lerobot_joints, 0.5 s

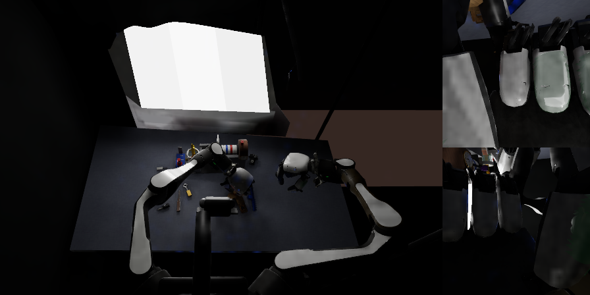R joints -36 -35 75 -74 61 23, 351 -274 174, -51 49 -71, -70 -72 0, 23, tips 29 98 70, 32 50 73, 19 75 5, 35 73 -7, 50 72 -24. L joints 18 -114 121 116 -78 -8, 388 -83 34, -44 22 -87, -42 -91 -2, 12, tips 39 -96 65, 37 -57 67, 19 -76 8, 34 -74 -5, 46 -74 -24. Camera -130 -3 1137, 57 -1 -82, 0 -100 2
{"right_j1.pos": -36.3, "right_j2.pos": -35.5, "right_j3.pos": 75.0, "right_j4.pos": -74.3, "right_j5.pos": 61.2, "right_j6.pos": 23.4, "right_grip.pos": 24, "right_thumb_x.pos": 29.2, "right_thumb_y.pos": 98.3, "right_thumb_z.pos": 69.6, "right_index_x.pos": 31.8, "right_index_y.pos": 49.8, "right_index_z.pos": 73.3, "right_middle_x.pos": 19.2, "right_middle_y.pos": 75.4, "right_middle_z.pos": 4.9, "right_ring_x.pos": 35.2, "right_ring_y.pos": 73.0, "right_ring_z.pos": -7.2, "right_little_x.pos": 49.7, "right_little_y.pos": 72.1, "right_little_z.pos": -24.0, "left_j1.pos": 17.9, "left_j2.pos": -113.9, "left_j3.pos": 120.7, "left_j4.pos": 116.0, "left_j5.pos": -78.0, "left_j6.pos": -8.2, "left_grip.pos": 13, "left_thumb_x.pos": 38.6, "left_thumb_y.pos": -95.8, "left_thumb_z.pos": 64.6, "left_index_x.pos": 37.1, "left_index_y.pos": -57.2, "left_index_z.pos": 67.0, "left_middle_x.pos": 19.1, "left_middle_y.pos": -75.9, "left_middle_z.pos": 8.0, "left_ring_x.pos": 34.1, "left_ring_y.pos": -73.5, "left_ring_z.pos": -5.4, "left_little_x.pos": 45.8, "left_little_y.pos": -73.7, "left_little_z.pos": -24.1}

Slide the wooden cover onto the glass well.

{"right_j1.pos": -36.3, "right_j2.pos": -35.5, "right_j3.pos": 75.0, "right_j4.pos": -74.3, "right_j5.pos": 61.2, "right_j6.pos": 23.4, "right_grip.pos": 30, "right_thumb_x.pos": 29.2, "right_thumb_y.pos": 97.7, "right_thumb_z.pos": 69.5, "right_index_x.pos": 31.8, "right_index_y.pos": 50.5, "right_index_z.pos": 73.0, "right_middle_x.pos": 19.2, "right_middle_y.pos": 75.4, "right_middle_z.pos": 4.9, "right_ring_x.pos": 35.2, "right_ring_y.pos": 73.0, "right_ring_z.pos": -7.2, "right_little_x.pos": 49.7, "right_little_y.pos": 72.1, "right_little_z.pos": -24.0, "left_j1.pos": 21.1, "left_j2.pos": -80.7, "left_j3.pos": 91.0, "left_j4.pos": 91.0, "left_j5.pos": -76.7, "left_j6.pos": 19.6, "left_grip.pos": 0, "left_thumb_x.pos": 38.6, "left_thumb_y.pos": -95.9, "left_thumb_z.pos": 64.6, "left_index_x.pos": 37.2, "left_index_y.pos": -56.8, "left_index_z.pos": 67.1, "left_middle_x.pos": 19.2, "left_middle_y.pos": -75.9, "left_middle_z.pos": 8.1, "left_ring_x.pos": 34.1, "left_ring_y.pos": -73.5, "left_ring_z.pos": -5.4, "left_little_x.pos": 45.8, "left_little_y.pos": -73.7, "left_little_z.pos": -24.1}
